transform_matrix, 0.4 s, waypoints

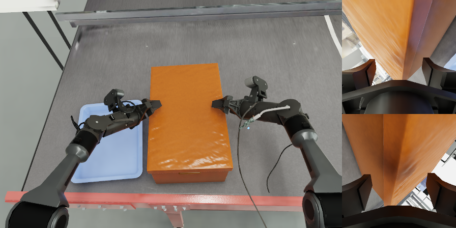R 438 -138 178, 49 66 -57, -15 71 68, 84. L 430 115 179, 61 -57 -55, -3 68 -73, 84. Camera 0 -16 867, 51 7 -85, 2 -100 -7
right matrix: -0.859 -0.153 0.489 0.438 0.246 0.713 0.656 -0.138 -0.449 0.684 -0.575 0.178; gripper: 0.084
left matrix: -0.792 -0.029 0.610 0.430 -0.464 0.679 -0.570 0.115 -0.398 -0.734 -0.551 0.179; gripper: 0.084

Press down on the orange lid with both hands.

right matrix: -0.861 -0.146 0.487 0.436 0.252 0.709 0.659 -0.137 -0.441 0.690 -0.574 0.176; gripper: 0.085
left matrix: -0.792 -0.025 0.610 0.430 -0.459 0.683 -0.568 0.115 -0.403 -0.730 -0.552 0.179; gripper: 0.085
